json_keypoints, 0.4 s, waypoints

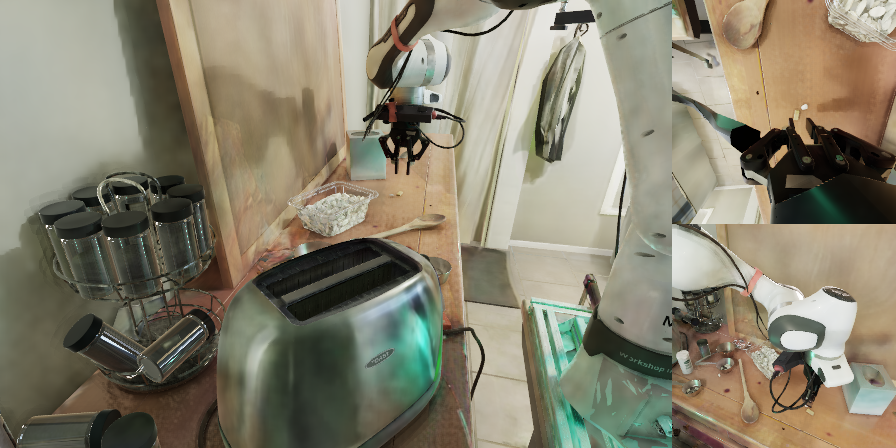R 408 -511 77, 0 2 -100, 100 -3 0, 27. Camera 262 518 405, 28 -86 -43, -95 -31 -2
{"arm": {"points": [407.9, -513.7, 196.5, 384.7, -510.1, 76.4, 432.1, -511.4, 76.6]}}

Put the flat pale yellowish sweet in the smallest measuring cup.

{"arm": {"points": [413.8, -522.6, 178.7, 390.0, -520.8, 58.6, 437.8, -524.3, 58.7]}}
